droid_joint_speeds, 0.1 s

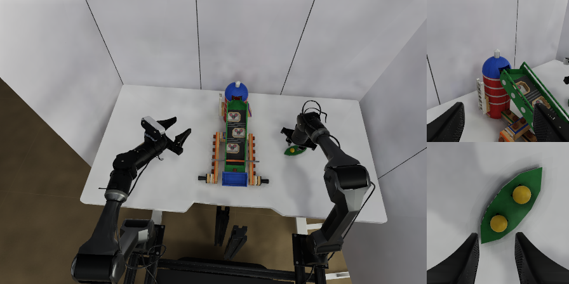R joints 11 108 -80 -7 61 45, 386 -257 64, 12 -7 -99, -51 -86 0, 31. L joints 2 53 -40 -87 38 95, 294 184 299, 79 -59 -16, -60 -80 0, 59. Camera -149 49 993, 49 3 -87, 7 -100 1

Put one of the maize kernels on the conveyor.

[0.01, 0.00, -0.01, 0.00, 0.01, 0.00, 0.69, 0.00, 0.00, 0.00, 0.00, 0.00, 0.00, 0.40]
